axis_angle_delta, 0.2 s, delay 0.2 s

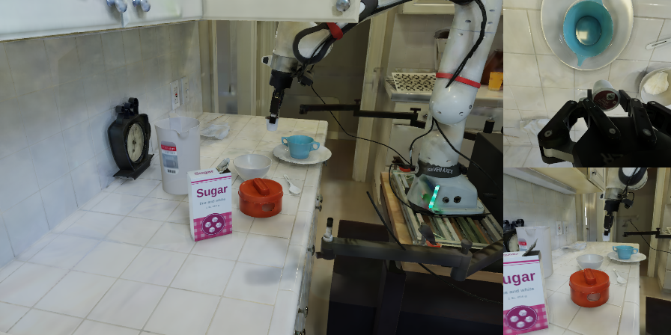R 530 -83 153, 16 -2 -99, 1 100 -1, 50. Camera 393 1181 523, 15 -90 -40, -99 -17 1

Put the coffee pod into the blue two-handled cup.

position: -9.3 -3.0 -2.3; rotation: 0.62 -0.48 0.62 1.8; gripper: 1.0
